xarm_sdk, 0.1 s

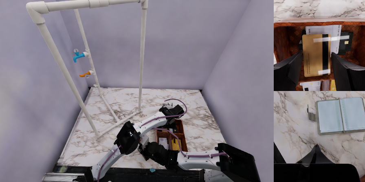R 166 51 69, 51 71 -48, 81 -58 0, 0. L 326 -139 69, 46 -14 -88, -6 -99 13, 53. Camera -85 68 834, 71 0 -71, 2 -100 1
right.set_servo_cartesian([165.9, 50.7, 68.6, -179.6, -61.2, 54.2])
right.set_gripper_position(0)
left.set_servo_cartesian([326.1, -138.8, 69.4, 171.8, -27.4, 0.2])
left.set_gripper_position(505)

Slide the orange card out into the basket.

right.set_servo_cartesian([165.8, 49.2, 65.0, -179.9, -60.4, 54.2])
left.set_servo_cartesian([337.8, -148.2, 71.9, 169.2, -30.9, 1.5])
left.set_gripper_position(456)
